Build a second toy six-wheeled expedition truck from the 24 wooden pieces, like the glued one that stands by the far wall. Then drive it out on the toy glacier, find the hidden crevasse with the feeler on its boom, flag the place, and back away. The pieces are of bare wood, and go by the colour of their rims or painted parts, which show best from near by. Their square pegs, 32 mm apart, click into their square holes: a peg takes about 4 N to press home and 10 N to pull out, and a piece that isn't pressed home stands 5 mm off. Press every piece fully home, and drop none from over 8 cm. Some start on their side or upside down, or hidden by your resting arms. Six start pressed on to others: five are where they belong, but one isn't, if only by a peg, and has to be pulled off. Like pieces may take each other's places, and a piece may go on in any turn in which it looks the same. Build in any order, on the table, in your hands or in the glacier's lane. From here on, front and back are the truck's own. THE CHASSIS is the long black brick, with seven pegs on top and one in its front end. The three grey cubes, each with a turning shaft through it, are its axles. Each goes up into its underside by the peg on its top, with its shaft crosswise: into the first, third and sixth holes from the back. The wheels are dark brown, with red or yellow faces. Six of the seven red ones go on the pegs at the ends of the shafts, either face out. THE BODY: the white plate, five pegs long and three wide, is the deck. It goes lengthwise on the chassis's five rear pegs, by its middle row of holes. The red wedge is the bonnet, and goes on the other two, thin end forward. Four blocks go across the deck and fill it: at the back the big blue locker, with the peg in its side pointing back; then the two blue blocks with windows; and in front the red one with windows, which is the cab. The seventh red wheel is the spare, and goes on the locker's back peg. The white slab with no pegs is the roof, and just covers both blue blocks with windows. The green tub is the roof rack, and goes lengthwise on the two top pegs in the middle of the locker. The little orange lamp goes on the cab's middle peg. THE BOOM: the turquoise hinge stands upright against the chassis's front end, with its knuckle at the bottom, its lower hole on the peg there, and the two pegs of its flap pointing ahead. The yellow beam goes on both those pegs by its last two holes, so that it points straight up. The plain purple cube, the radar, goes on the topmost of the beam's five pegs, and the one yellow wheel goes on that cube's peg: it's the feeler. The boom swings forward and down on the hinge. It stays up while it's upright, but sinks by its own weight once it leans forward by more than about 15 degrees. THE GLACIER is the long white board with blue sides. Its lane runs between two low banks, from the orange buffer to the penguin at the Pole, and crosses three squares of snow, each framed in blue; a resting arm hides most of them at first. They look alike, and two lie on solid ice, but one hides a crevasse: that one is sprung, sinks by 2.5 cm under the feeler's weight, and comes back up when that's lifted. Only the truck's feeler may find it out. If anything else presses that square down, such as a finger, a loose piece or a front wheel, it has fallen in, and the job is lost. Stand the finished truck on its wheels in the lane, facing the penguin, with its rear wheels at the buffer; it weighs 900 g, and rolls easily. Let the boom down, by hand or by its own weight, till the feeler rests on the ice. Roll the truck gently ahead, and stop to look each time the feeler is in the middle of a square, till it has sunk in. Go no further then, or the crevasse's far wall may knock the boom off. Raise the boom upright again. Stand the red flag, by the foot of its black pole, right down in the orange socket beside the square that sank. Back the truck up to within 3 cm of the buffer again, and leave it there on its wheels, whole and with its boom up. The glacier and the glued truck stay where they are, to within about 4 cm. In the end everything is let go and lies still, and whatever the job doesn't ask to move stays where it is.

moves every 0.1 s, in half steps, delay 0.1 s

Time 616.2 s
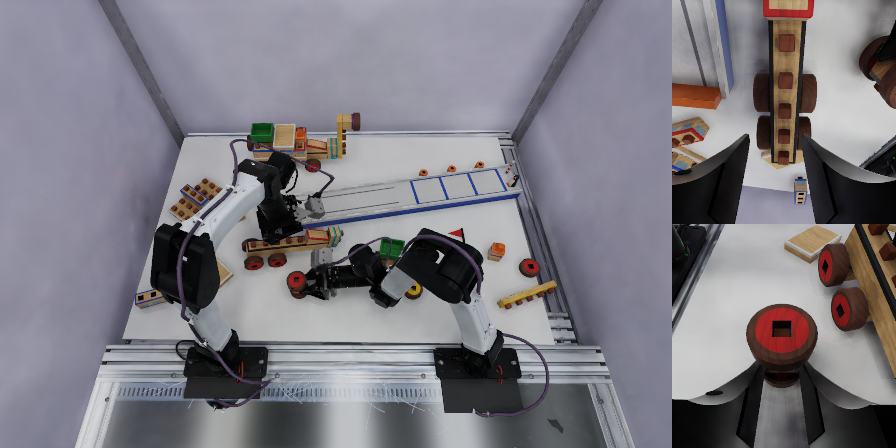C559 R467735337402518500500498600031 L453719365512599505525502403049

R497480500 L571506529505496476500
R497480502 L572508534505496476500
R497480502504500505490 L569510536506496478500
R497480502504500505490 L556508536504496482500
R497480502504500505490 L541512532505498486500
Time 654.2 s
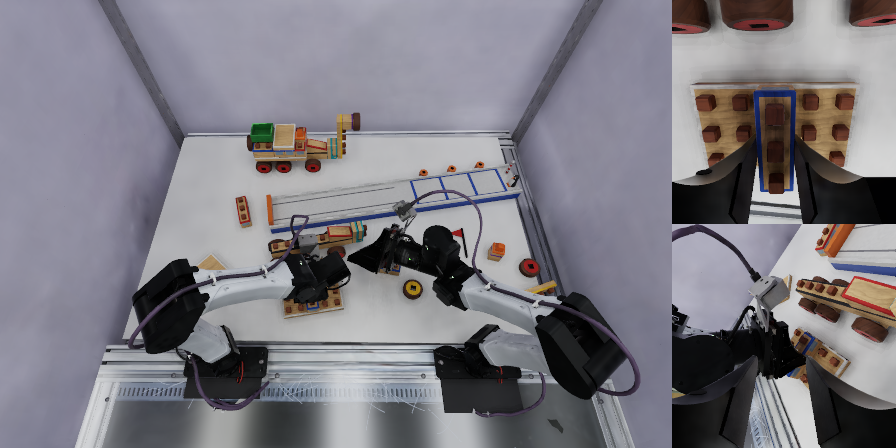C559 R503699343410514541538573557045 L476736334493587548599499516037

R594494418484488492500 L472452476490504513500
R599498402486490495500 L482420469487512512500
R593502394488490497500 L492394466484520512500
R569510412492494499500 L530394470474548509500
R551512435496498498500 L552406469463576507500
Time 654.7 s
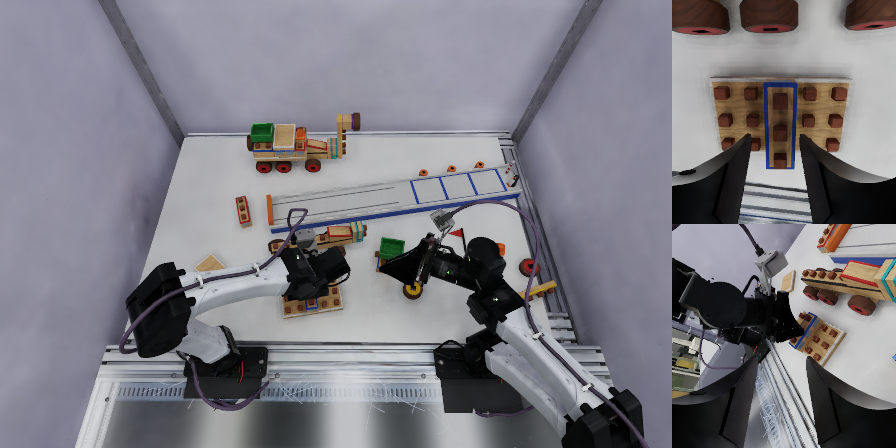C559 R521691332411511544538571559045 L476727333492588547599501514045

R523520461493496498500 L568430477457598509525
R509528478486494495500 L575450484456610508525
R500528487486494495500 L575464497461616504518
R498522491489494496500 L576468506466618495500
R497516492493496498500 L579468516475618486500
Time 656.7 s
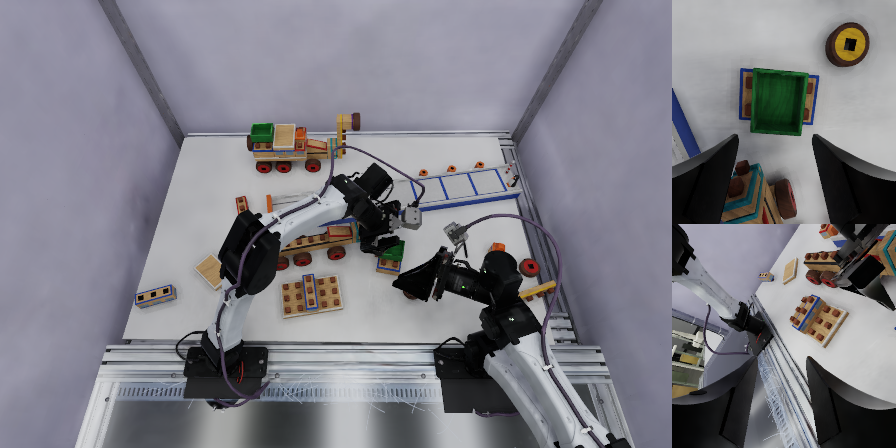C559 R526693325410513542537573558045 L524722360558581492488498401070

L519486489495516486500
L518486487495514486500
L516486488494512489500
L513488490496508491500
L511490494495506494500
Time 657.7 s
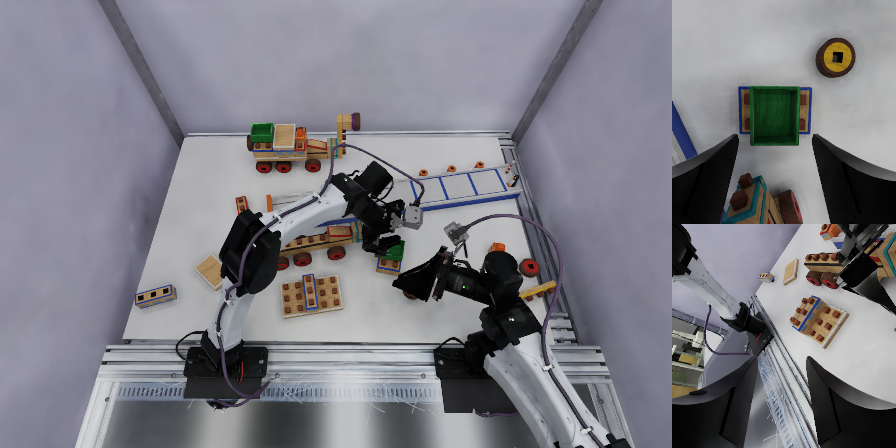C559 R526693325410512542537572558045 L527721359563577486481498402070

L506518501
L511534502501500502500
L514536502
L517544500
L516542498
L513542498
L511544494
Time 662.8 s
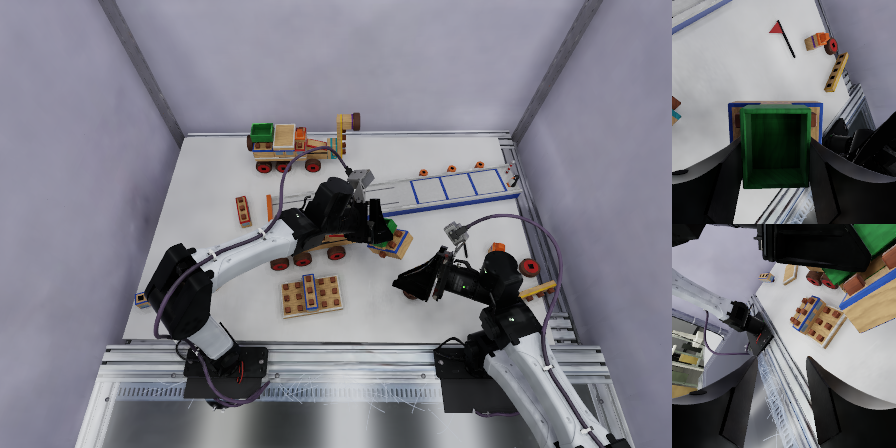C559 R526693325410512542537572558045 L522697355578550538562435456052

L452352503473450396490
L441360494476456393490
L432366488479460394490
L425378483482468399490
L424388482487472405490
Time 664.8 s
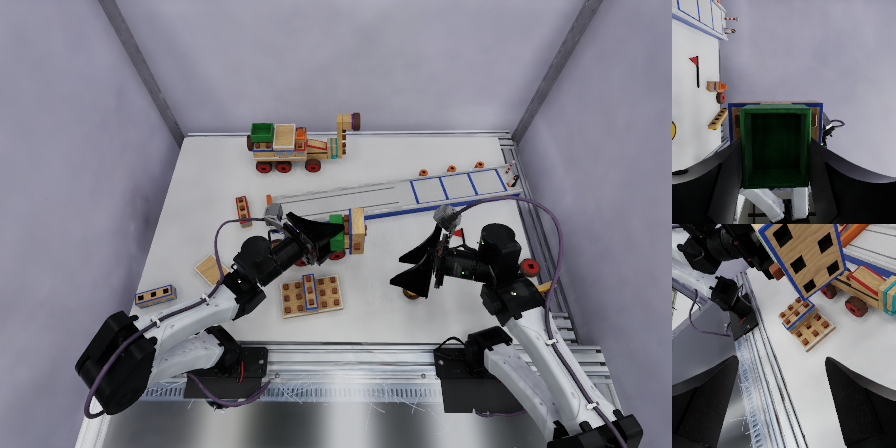C559 R524685329406518528533547582083 L496681349576500565498400502052

R474436552579446486500 L503508498
R465444561574452492500 L503508498
R456454565568456497500 L503508498
R452474543547466500500 L502508499
R448490521528474501500 L502508499
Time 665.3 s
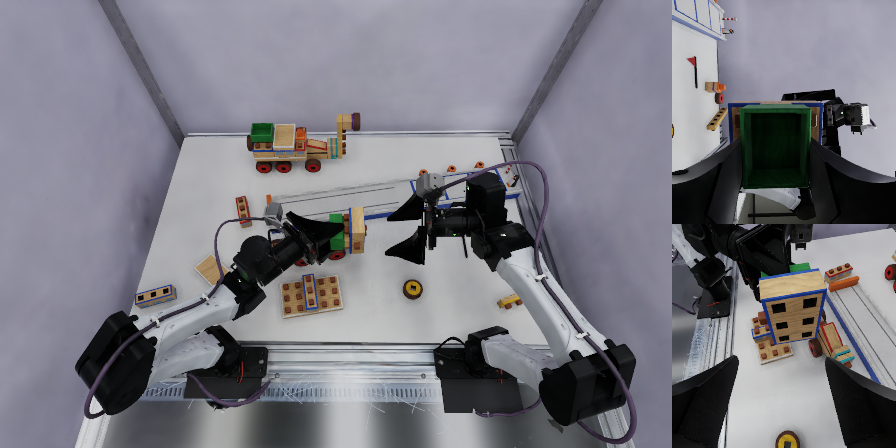C559 R519675344402519510512507599083 L496681349576499565498400502052

R460498497514482502500 L500508500
R475492493510488503500 L502508499
R488490497507494502500 L500508500
R492494496506494501500 L500506500
R492494496504494502500 L500508500
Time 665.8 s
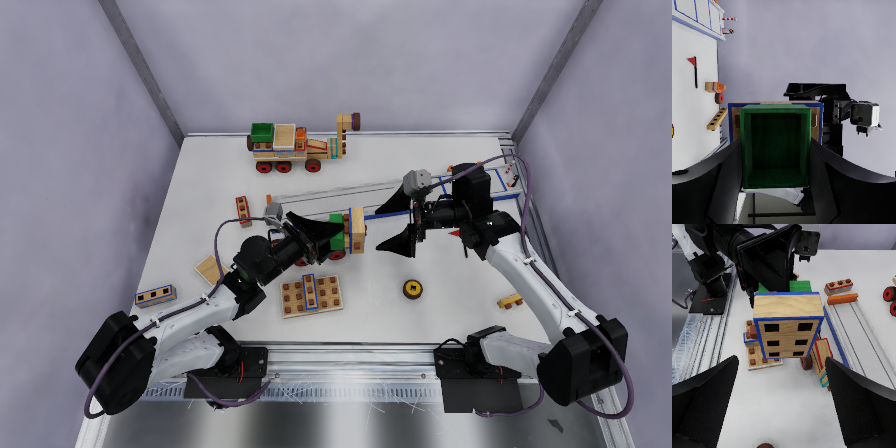C559 R514675345402518504504500600083 L496681349576499565498400502052

R494496495503494500500 L500508500
R494496495 L500506500
R494494495 L500506500
R496494495 L500504500
R499498496
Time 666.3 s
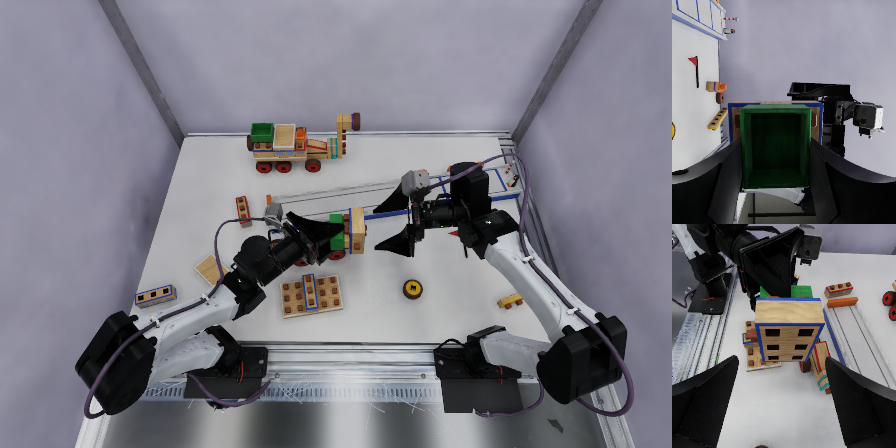C559 R513674345402517502502497600083 L496681349576500565498400502052

hold
R500504497
R502504499
hold
hold
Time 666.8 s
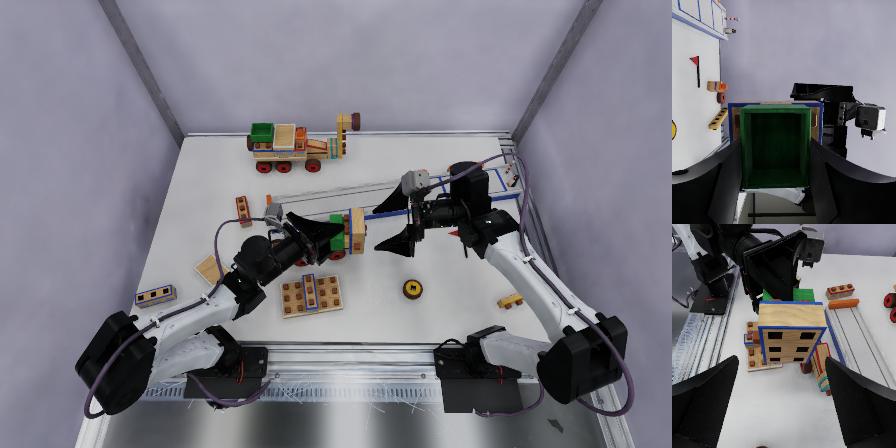C559 R513674345402517502501498600083 L496681349576500565498400502052

hold
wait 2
R482512503500496500500
R466522505498492501500
R466520505500492503500
R466520505
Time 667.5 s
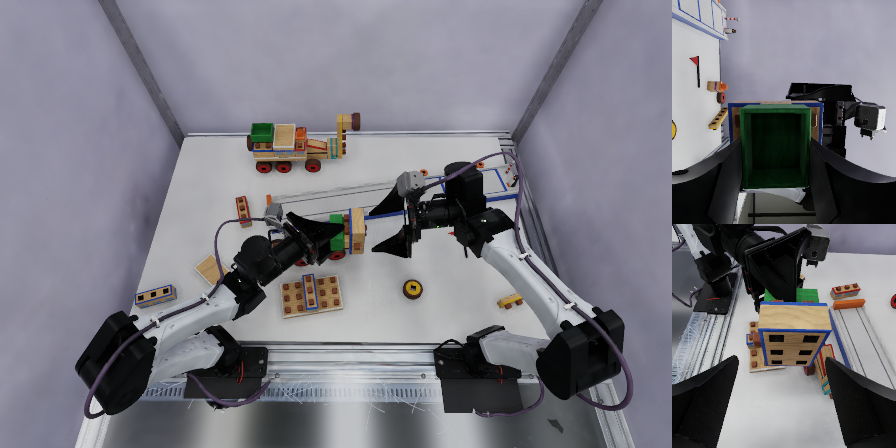C559 R510676345402518498498499600083 L496681349576500565498400502052

R472518506
R470522503
R472532506
R476532508496506498500
R484528509496508498500
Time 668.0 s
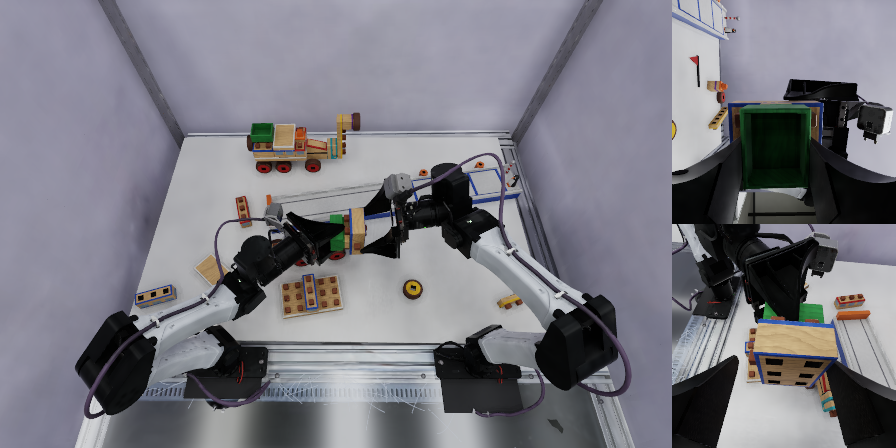C559 R504677344401516495494497600083 L497681349576500565498400502052

R486528508496508498500
R486528508496508498500
R486530508498508497500
R486530508498508497500
R492528509498508497500
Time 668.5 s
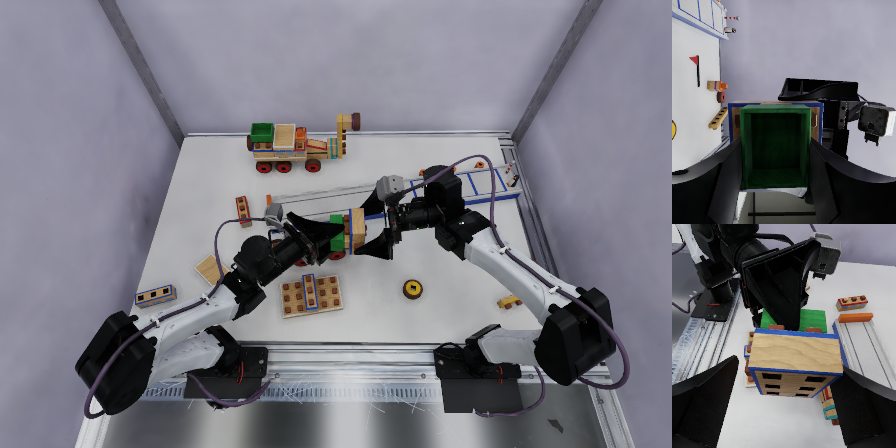C559 R501678344401516495494497600083 L497681349576500565498400502052

R496526508496508498500
R500524507496508498500
R500524507496508498500
R502522506498506497500
R502522506498506497500
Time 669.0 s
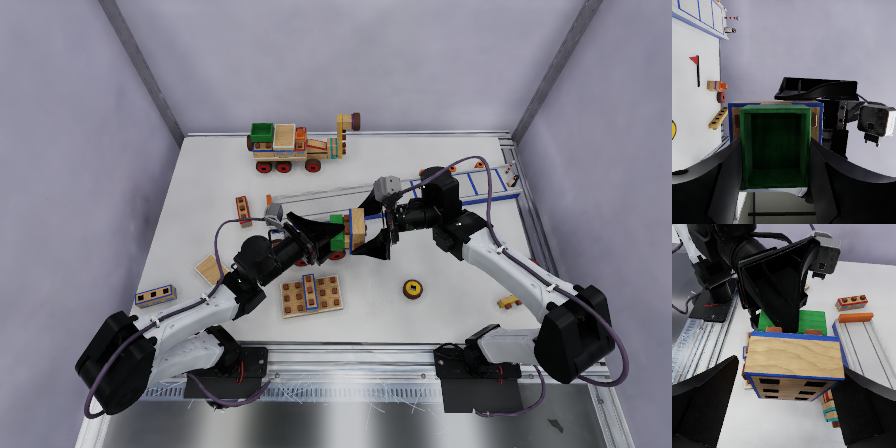C559 R500679345401516495495498600083 L497681349576500565498400502052

R501518504499506498500
R501512504499504498460
R500504503500502500460
R498496501501500502460
R498496501501500502460
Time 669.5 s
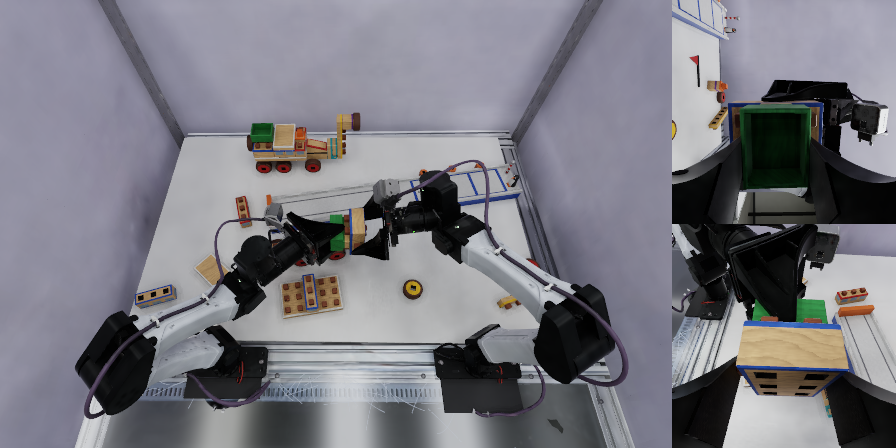C559 R501682345401517498497499600075 L497681349576500565498400502052

R498496501501500502460
R498496501
hold
hold
hold
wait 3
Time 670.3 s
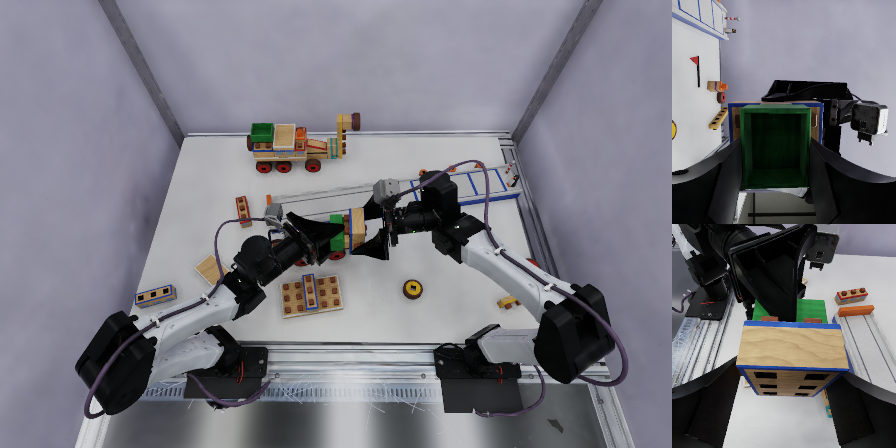C559 R501682345401517498498499600075 L496681349576500565498400502052

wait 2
R508502504499504498490 L488500511500494500490
R514508509496506498490 L477502519500486500490
R521512512494510495490 L467502529500480500490
R527518517492514493490 L457502537500474500490
R532522516488516491490 L449504545500468500490
R536526518487516490490 L442504550499464498490
R540530520486518488490 L437506556499460498490
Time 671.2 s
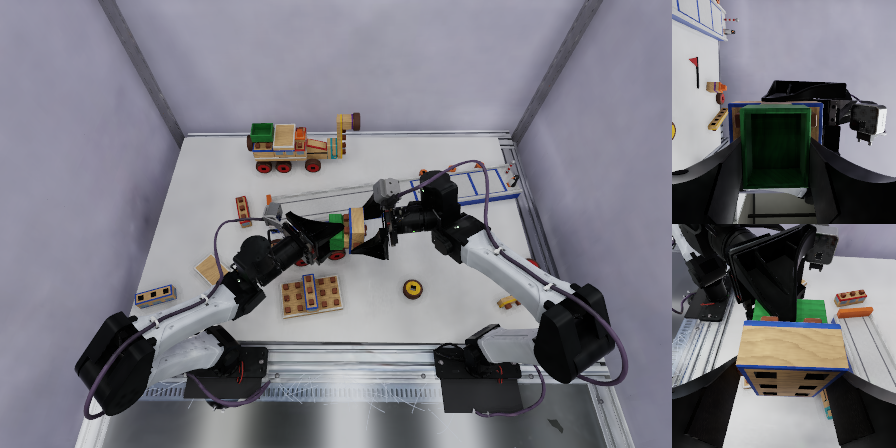C559 R500682345401516498498499600075 L496681349575500566498400502052

R540530520486518488490 L437506556499460498490
R543532521484520489490 L432506560500458500490
R547534523483520487490 L428506564500454500490
R548536524483522487490 L424508566500452500490
R552538526482522486490 L421508571499450498490
R555540527481524484490 L416508575499446498490
R555540527481524484490 L416508575499446498490
R555540527481524484490 L416508575499446498490
R555540527481524484490 L416508575500446500490
R555540527481524484490 L416508575500446500490
R555540527481524484490 L416508575499446498490
R555540527481524484490 L416508575499446498490
R555540527481524484490 L416508575499446498490
R555540527481524484490 L416508575500446500490
R555540527481524484490 L416508575500446500490
R545532521484518489490 L432506556500460500490
R538522514490512493490 L446506538499474498490
R530512507495506496490 L460504520499486498490
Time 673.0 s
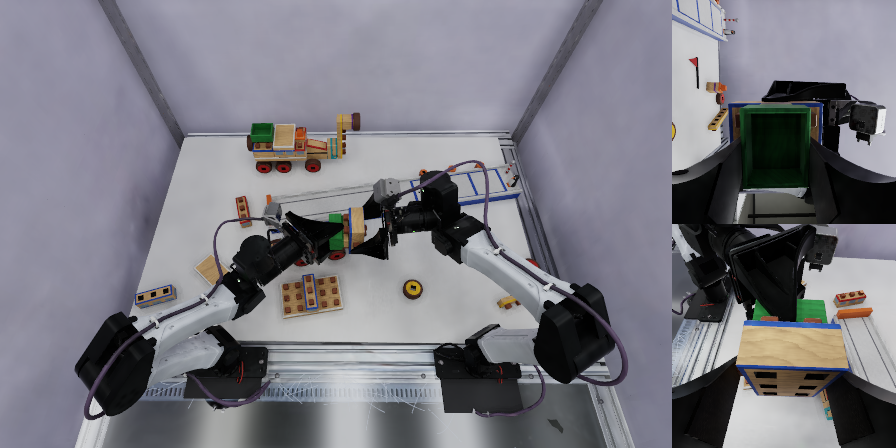C559 R500682346401515498498499600075 L496681349576500565498400502052

R524504502499502498490 L477506502500498500490
R524506505 L478506507
R526508508498506497490 L477508509498492501490
R526508511498506497490 L476508511498492501490
R526508511499506496490 L477508512497490500490
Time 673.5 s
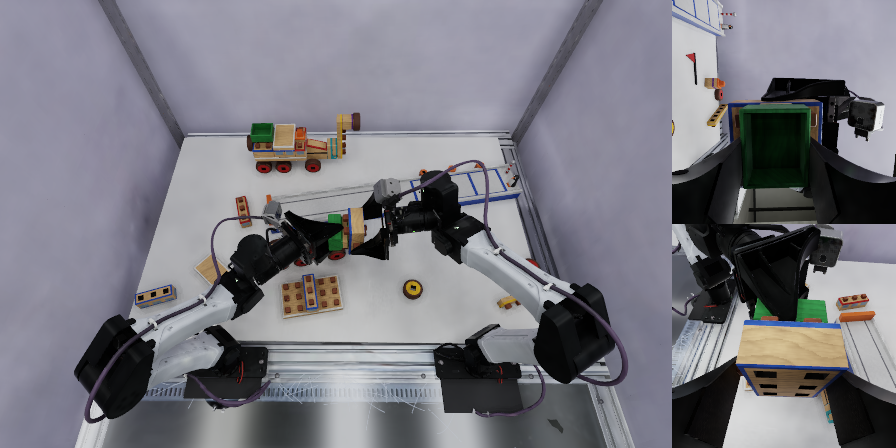C559 R500681345401514496496499600075 L496680348577499563498400501052

R526510511499508496490 L477510512497490500490
R527510513499508496490 L476510515497490500490
R527510513499508496490 L478510514497490500490
R527510513499508496490 L476510515497490500490
R530514517496512495490 L466508525499480498490
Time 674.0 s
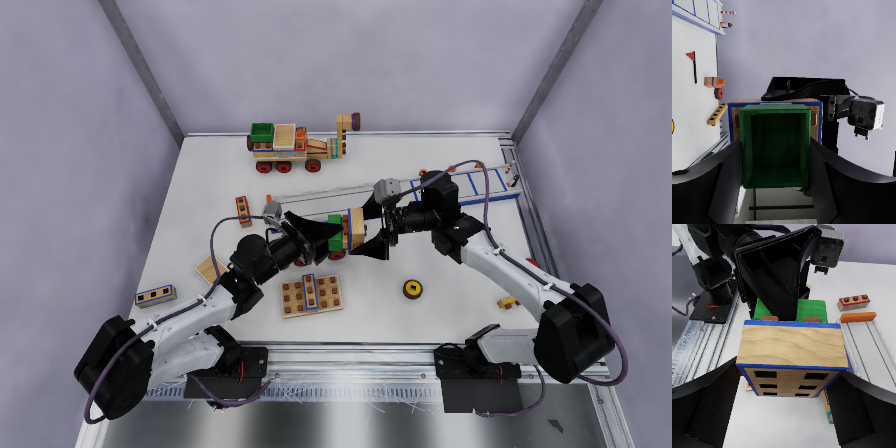C559 R500681344401514495495499600075 L496680348578499563498400501052

R535520521494516492490 L456506538499472498490
R542524526491518492490 L444506549499464498490
R544530529489522488490 L435504560500456497490
R546528528489522488490 L437504559499456498490
R548532531488524487490 L428504568499450496490
R552536534485526486490 L422502576499444496490
R555538537485528486490 L415502580499440496490
R555538537485528486490 L415502580499440496490
R556540538484530485490 L411502585499438496490
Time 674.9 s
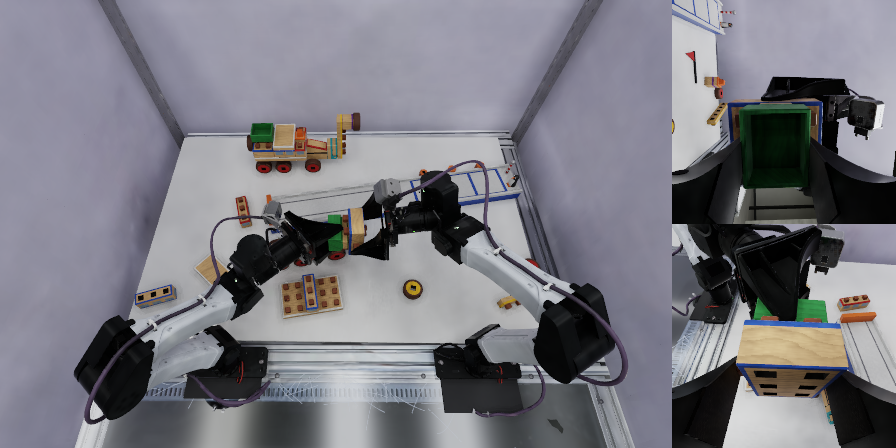C559 R500681344401514495495499600075 L496680348578499563498400501052

R559542539483530483490 L407500589499434496490
R561544542481532484490 L405500593499430496490
R562546544480534483490 L400500597501428494490
R563548545480534483490 L396498602501424494490
R563548545480534483490 L396498602501424494490
R563548545480534483490 L395498600501426494490
R565548544480534483490 L395498600501426494490
R565548544480534483490 L395498600501426494490
R564548542480534483490 L397498599501426494490
R564548542480534483490 L397498599501426494490
R564548542480534483490 L397498599501426494490
R564548542480534483490 L397498599501426494490
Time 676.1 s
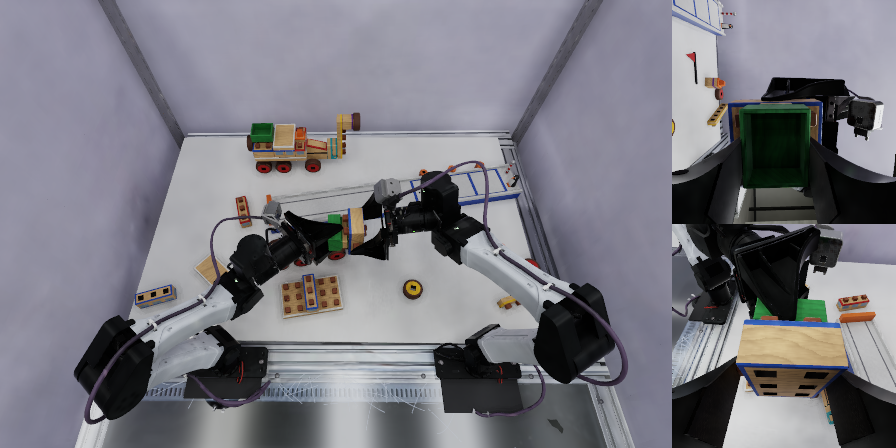C559 R500681345401514496496499600075 L495680348578499563498400501052

R554536532485526486490 L416500575499444496490
R543526521488516491490 L437500549500462497490
R533514511494508495490 L456502525500482497490
R523502501500500500490 L474502502500498500490
R524504502 L475504503
R526508508 L474506509500494500490
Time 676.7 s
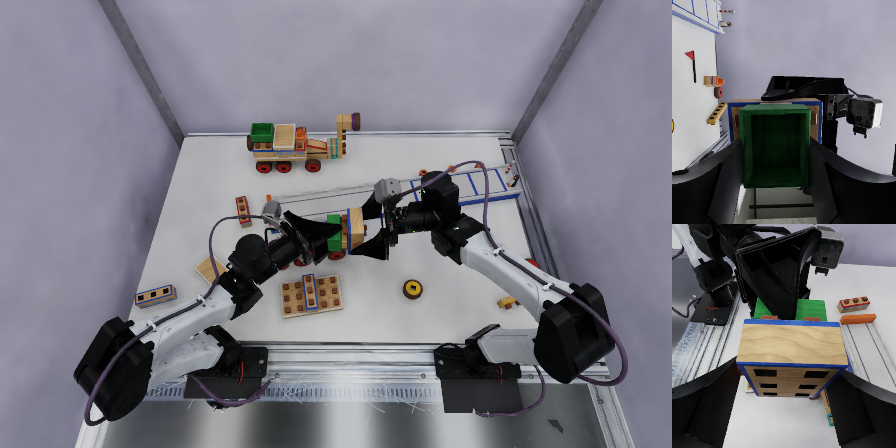C559 R500680344401513495495499600075 L495680347579499562497400501052

R527510510498506497490 L475508513497492500490
R527512513498508497490 L475510513497490500490
R527512513499508496490 L476510515497488500490
R527512513499508496490 L475510516497488500490
R528512514498508494490 L475510516497488500490
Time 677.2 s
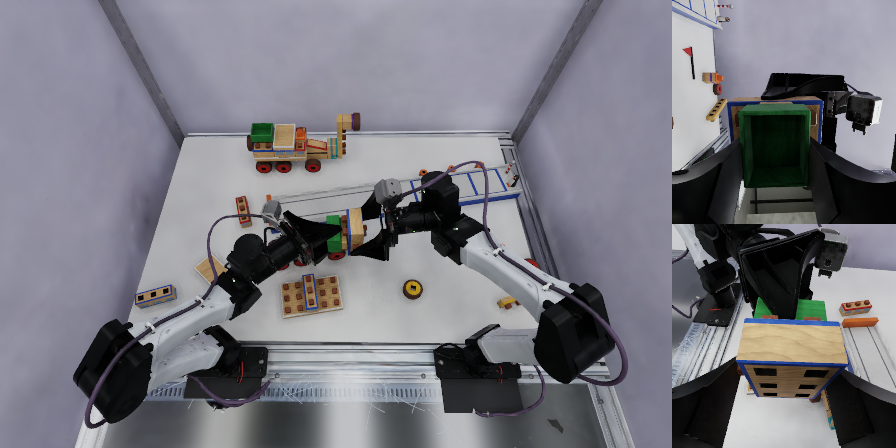C559 R500680344401512493493499600075 L495679347580498560497400500052

R528512514499508496490 L475510516497488500490
R531516519495512494490 L466508528497480500490
R538522524494516492490 L454506539499472498490
R544526529490520490490 L445504550498464497490
R548532534487524490490 L434502562499456496490
R553536538485526486490 L425500573499448496490
R558540542482530486490 L415498583499440496490
R563544548480534483490 L406496595500432493490
R568550552477538482490 L396494605500424493490
R568550552477538482490 L396494605500424493490
R568550552477536482490 L397494603500424493490
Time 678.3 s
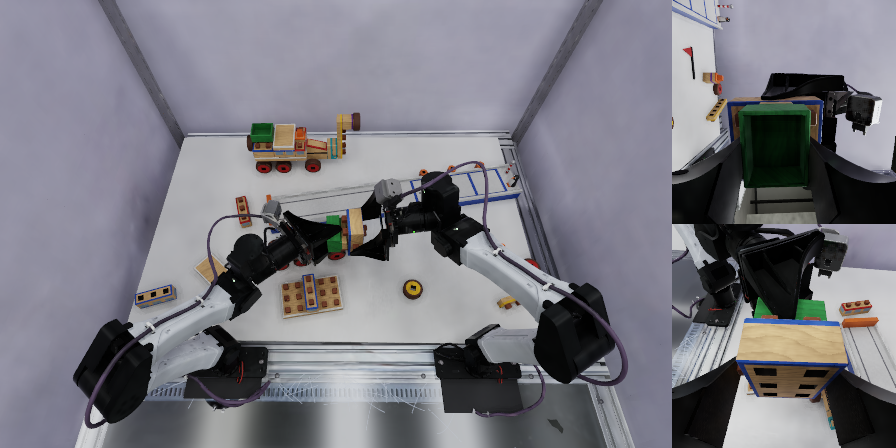C559 R500680344401512494493499600075 L495679347580498560497400500052

R567548550477536482490 L396494602500426493490
R569548549477536482490 L396494602500426493490
R569550549477536482490 L398494601500426493490
R569548549477536482490 L398494601500426493490
R567548547477536482490 L398494601500426493490
R567548547477536482490 L398494601500426493490
R562544546480536483490 L405496593500430497490
R556540546481538481490 L411496588500432500490
R552538546483538483490 L416496582500434500490
R551536545483538483490 L418496581500434503490
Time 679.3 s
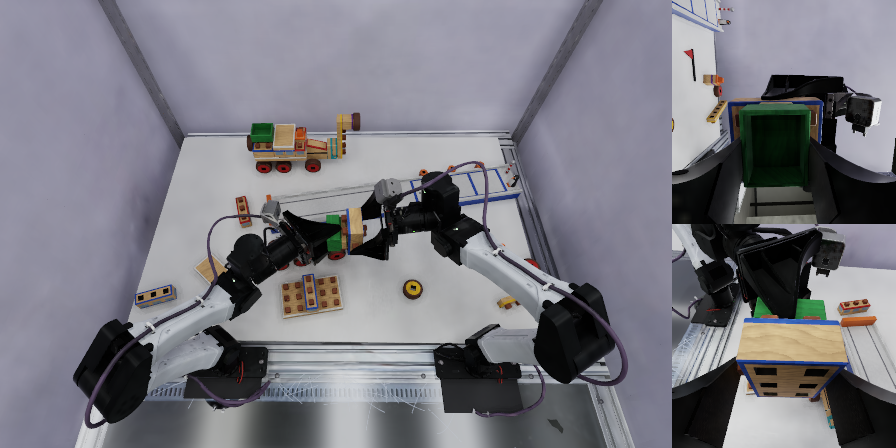C559 R500680346401512498498499600075 L494680349577499564498400501052

R542534526484528485490 L432496563501448502490
R518522497489512488490 L469516528495474506490
R512510493494506495490 L485526516494486505490
R508502491497502502490 L493524510496490501490
R506500485498496504490 L498522507496498501490
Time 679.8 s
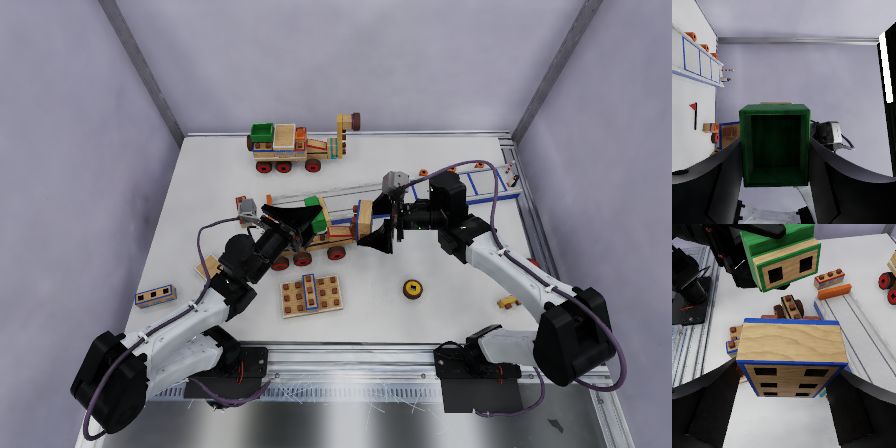C559 R506685352403519513514505599075 L484676358558494581495400497052

R505494486499490506490 L501522504496504501490
R503490490501490502490 L504530502492508506490
R506488491502488499490 L504534499491510512490
R505492494501494494490 L503534500491504514490
R506494498501500492490 L500534500489498516490
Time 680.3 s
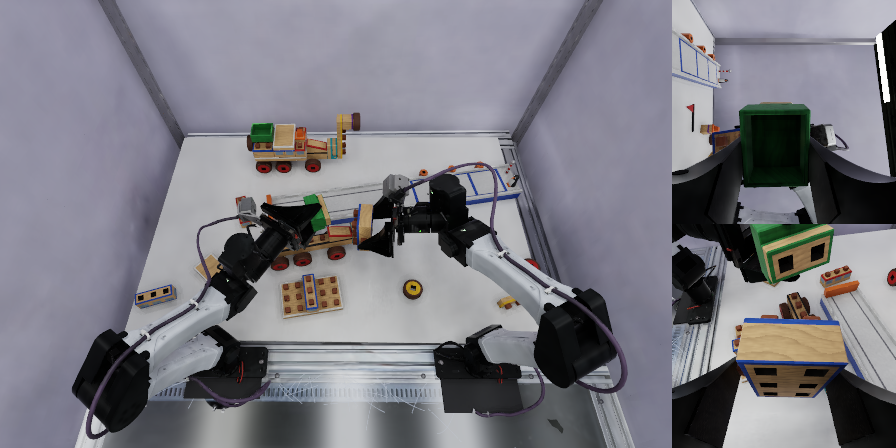C559 R506686350402519510512508599075 L484675358558494581494400496052

R504486502505500496490 L500530500491496512490
R504482505507502502490 L498520501495496506490
R502478506508500504490 L500514503
R501478504508500504490 L501516502
R502480503507500502490 L501516502
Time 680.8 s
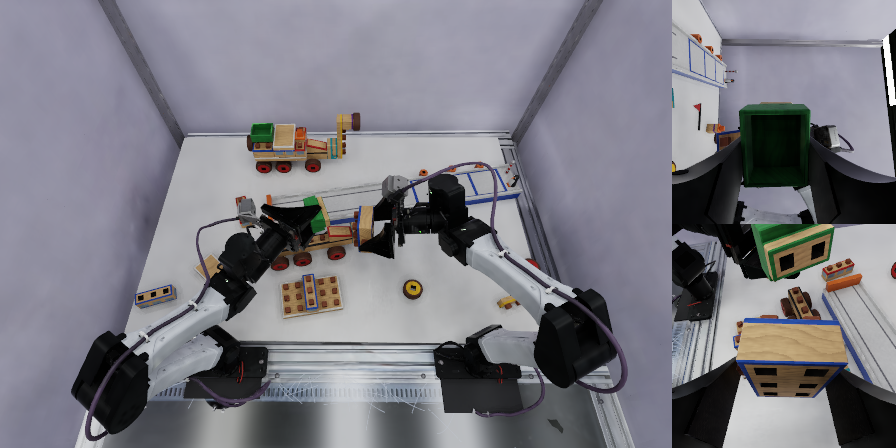C559 R506687350403521511513509599075 L483677359558496582496400498052

R502482503507500502490 L501516502
R504482502507500502490 L501516502
R502482503507500502490 L501516502
R502484503507500502490 L503516500
R501486502 L501516502
R500488503 L500514500
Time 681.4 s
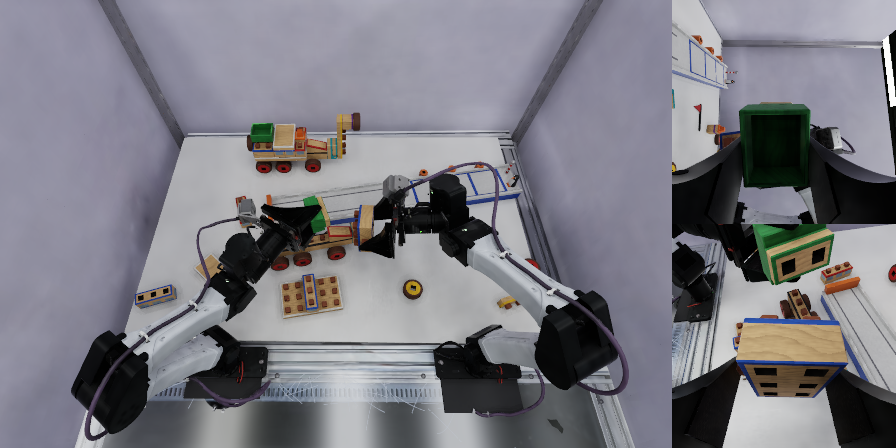C559 R506686350403520511513508599075 L483677359557497582497400498052

R500490503 L500512500
R500492503 L500510500
R500494503 L500506500
hold
hold
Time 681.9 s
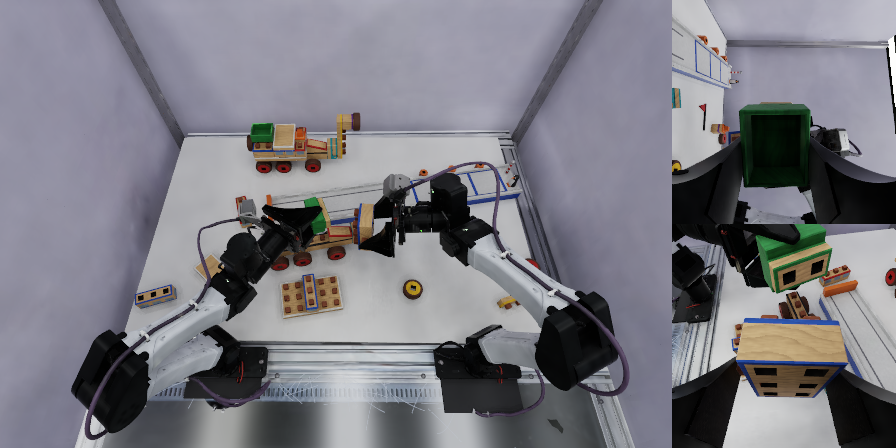C559 R506685350403520511513507599075 L484678359557499582498400499052

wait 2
L482526513495490516490
L466550525488482534490
L438558541483470555490
L415548553483464565490
L395524560487460567490
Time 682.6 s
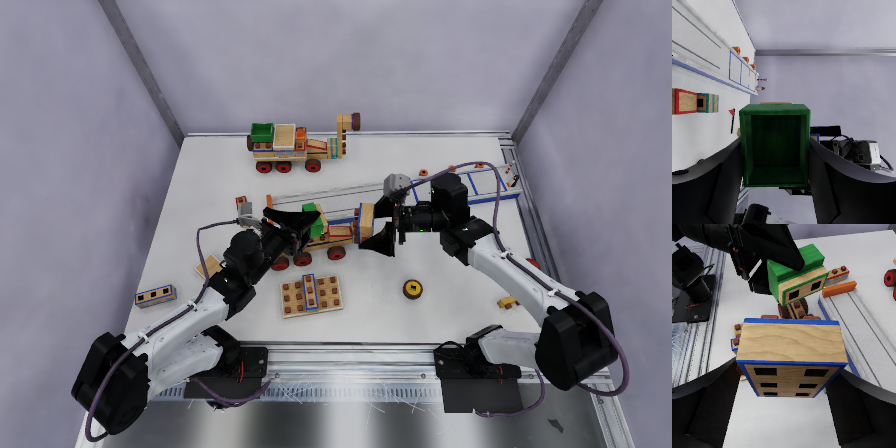C559 R506685351403519511513506599075 L480687361550514585515401507052

L384518558488462568490
L381528551482466570490
L377532546478468571490
L376536544474472569490
L374538541472474566490
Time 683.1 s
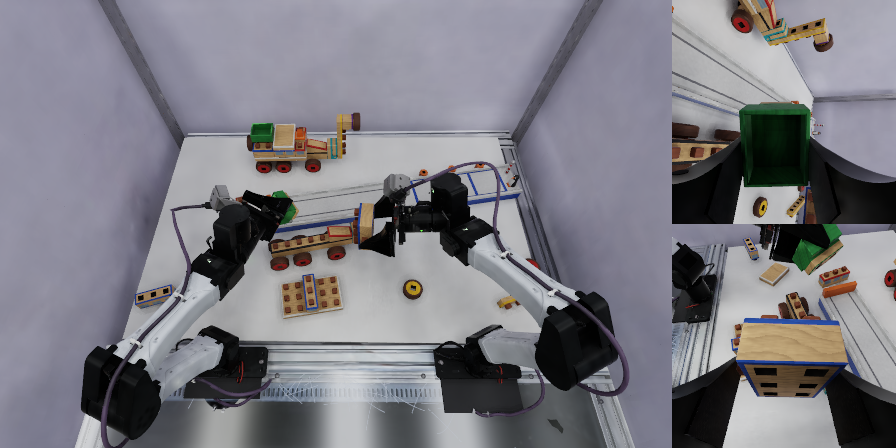C559 R506685350403519511512506599075 L460691373520535591548415522052

L369540538469476563490
L369538535468478561490
L368538533466482558490
L366538534463484555490
L363542534462486550490
